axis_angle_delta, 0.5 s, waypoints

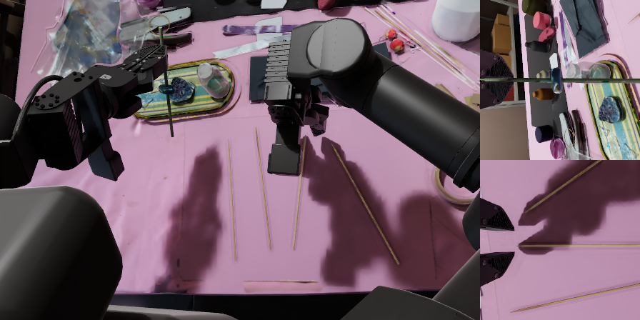R 360 -92 46, 0 0 -100, 7 100 0, 28. L 432 122 240, 73 -20 -65, 25 97 -1, 5. Camera 113 -213 894, 21 27 -94, 6 -96 -26

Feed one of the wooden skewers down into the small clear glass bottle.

right position: 0.0 0.0 0.0; gripper: 2.7
left position: 3.7 -3.2 4.3; rotation: -0.22 -0.96 -0.15 22.5; gripper: 0.0
